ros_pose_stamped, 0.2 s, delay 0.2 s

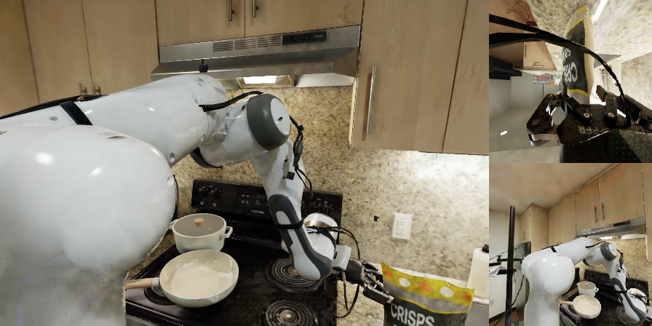R 663 -312 129, 24 -89 -38, 97 25 0, 72. Camera -89 -262 640, 84 50 -21, 51 -86 0
pose: {position: {x: 0.6629, y: -0.3123, z: 0.1288}, orientation: {x: 0.507, y: 0.657, z: -0.340, w: 0.442}}
gripper: {position: 0.0716}

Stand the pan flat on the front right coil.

pose: {position: {x: 0.6637, y: -0.3128, z: 0.1320}, orientation: {x: 0.505, y: 0.658, z: -0.343, w: 0.442}}
gripper: {position: 0.0832}
